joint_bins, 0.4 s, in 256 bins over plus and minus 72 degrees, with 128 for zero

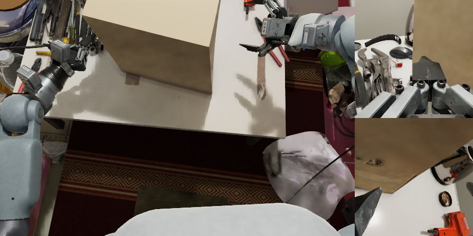R joints -29 37 7 99 4 -4 -59, 579 -167 208, 51 67 -54, 77 -8 64, 101. L joints 60 -56 -32 -94 -33 15 33, 609 236 142, 82 -55 -14, -54 -84 9, 0. Camera 104 25 901, 31 -2 -95, -5 -100 0

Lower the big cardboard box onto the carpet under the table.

138 131 123 122 125 132 121 255 123 129 130 133 128 127 132 0
